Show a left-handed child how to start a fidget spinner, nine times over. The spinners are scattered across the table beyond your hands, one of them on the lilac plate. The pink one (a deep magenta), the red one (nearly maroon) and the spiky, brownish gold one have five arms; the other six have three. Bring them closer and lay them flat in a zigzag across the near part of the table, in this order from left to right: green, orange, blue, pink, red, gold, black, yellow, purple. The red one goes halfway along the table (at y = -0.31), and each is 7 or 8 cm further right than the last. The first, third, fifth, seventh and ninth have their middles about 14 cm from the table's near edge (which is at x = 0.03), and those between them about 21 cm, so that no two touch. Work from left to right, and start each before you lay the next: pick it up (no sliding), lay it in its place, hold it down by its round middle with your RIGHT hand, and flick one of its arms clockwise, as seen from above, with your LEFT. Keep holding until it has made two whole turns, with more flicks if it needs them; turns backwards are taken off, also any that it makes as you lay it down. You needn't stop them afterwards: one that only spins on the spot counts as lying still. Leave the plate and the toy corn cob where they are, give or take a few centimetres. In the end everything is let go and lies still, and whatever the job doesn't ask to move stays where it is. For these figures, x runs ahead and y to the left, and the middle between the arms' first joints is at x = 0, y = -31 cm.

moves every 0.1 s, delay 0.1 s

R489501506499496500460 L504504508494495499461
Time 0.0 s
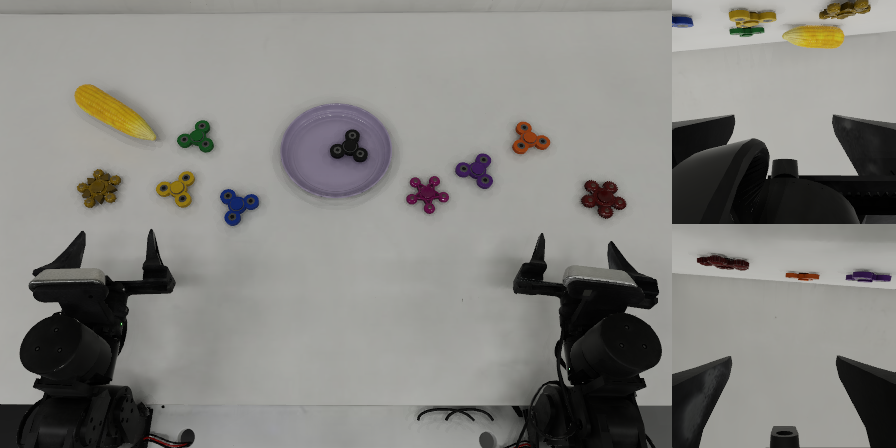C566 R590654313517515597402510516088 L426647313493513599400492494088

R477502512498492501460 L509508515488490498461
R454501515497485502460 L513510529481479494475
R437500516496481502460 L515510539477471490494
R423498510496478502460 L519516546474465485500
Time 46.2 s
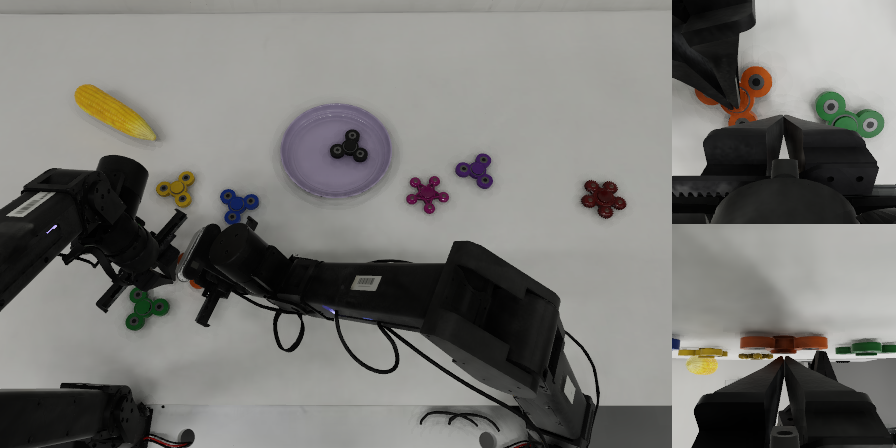C566 R446673310421553530465501406000 L438673302514599491446500416000

R502506500
R502507500
R502507500
R502506500
R502506499
R502506499
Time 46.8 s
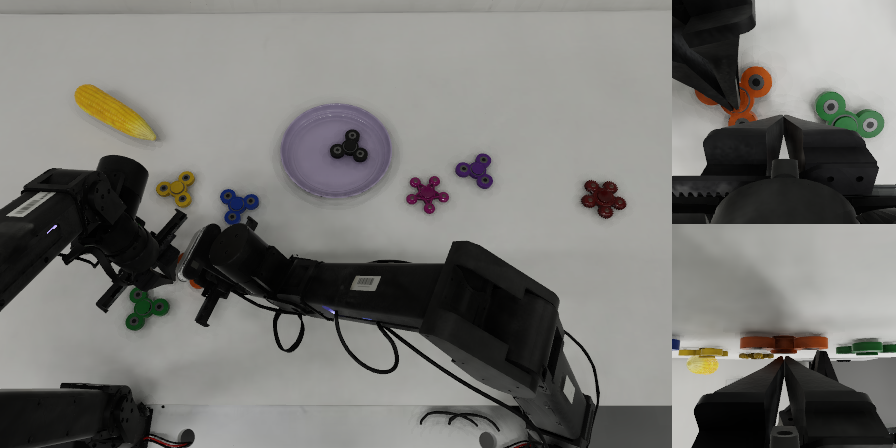C566 R446673310421553531464501407000 L438673302514599491446500416000

R502505500
R502505499
R502505499
R502504499 L505500531
R502504500 L510499563
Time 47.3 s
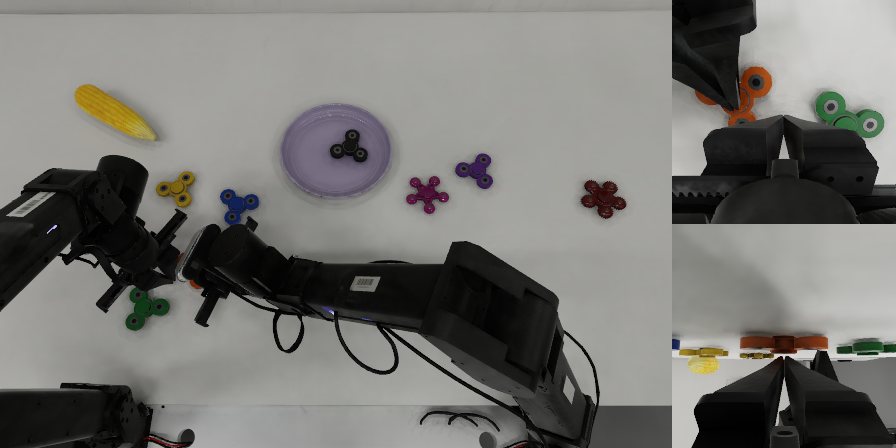C566 R446673310421553531464501407000 L438673304514599490446499416000

R502504500 L503486560
R501504499 L494472536
R501503499 L492478510
R502503499 L496492500
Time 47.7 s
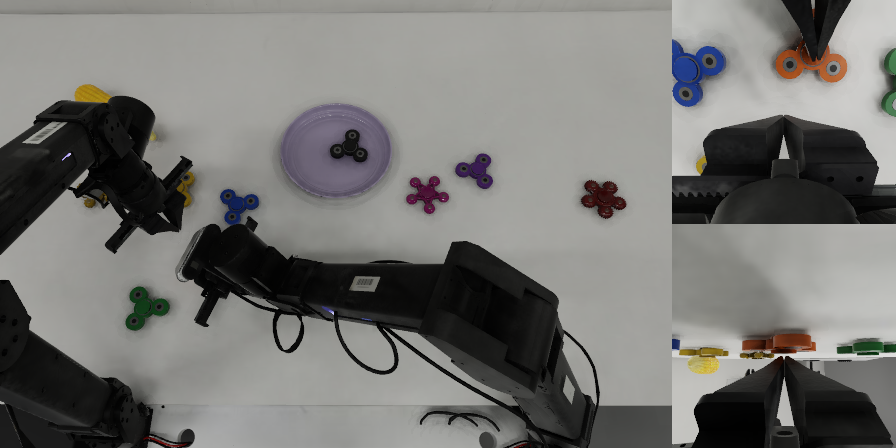C566 R446673310421553531464501407000 L439668323514599493447501415000

R502504499 L499500497
R502504499
R502503499
R502503499
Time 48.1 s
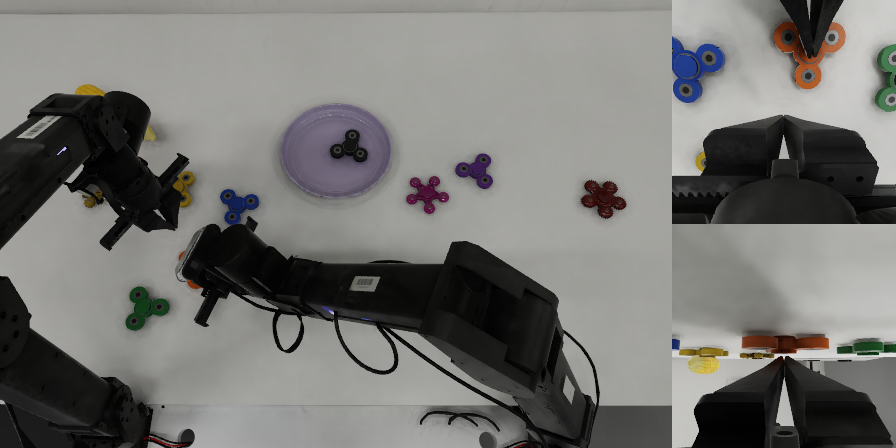C566 R446673310421553531464501407000 L438667322514599491447500415000

R502503500
R501503499
R501503499
R502503500
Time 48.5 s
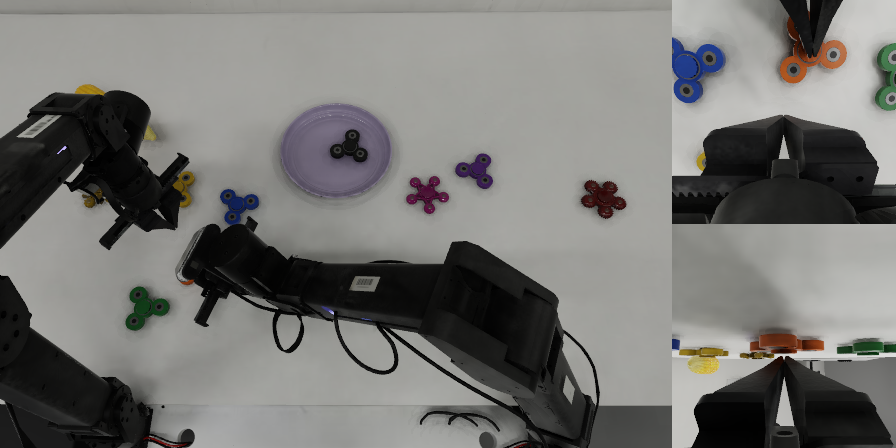C566 R446673310421553531464501407000 L438667322514599491446500416000

R501503499
R501503499
R501503499
R501503499
